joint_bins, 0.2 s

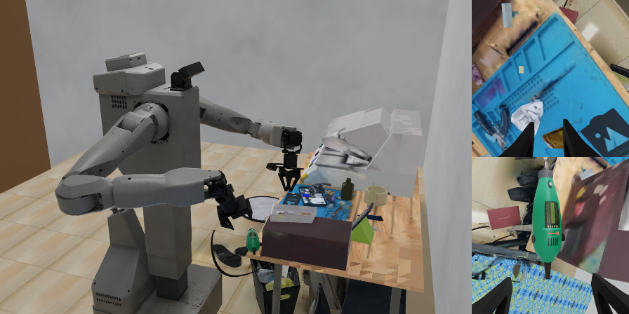R joints 11 -78 -7 119 -5 2 66, 468 -341 132, 25 46 -85, 85 32 43, 71. L joints 61 37 -63 -103 -13 16 86, 558 13 124, 3 -32 -95, -73 64 -24, 25. Torso joints -450. Base. Head 0 57. Camera 890 -1664 882, -30 89 -34, 95 32 0

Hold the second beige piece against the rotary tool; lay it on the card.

113 129 155 130 135 122 121 186 133 116 117 140 116 129 130 69 128 128 128 128 128 128
